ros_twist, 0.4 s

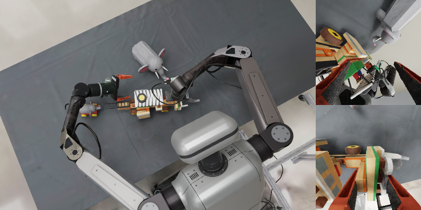R 345 -70 115, 0 -1 -100, -42 -91 1, 47. L 502 103 163, -20 -84 -51, 60 -51 61, 97. Camera 151 139 1281, 18 -10 -98, -49 -87 0

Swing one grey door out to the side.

right_twist: {linear: {x: 0.000, y: 0.000, z: 0.000}, angular: {x: 0.00, y: 0.00, z: 0.00}}
right_gripper: {position: 0.034}
left_twist: {linear: {x: 0.001, y: -0.005, z: -0.004}, angular: {x: 0.00, y: 0.00, z: 0.00}}
left_gripper: {position: 0.099}
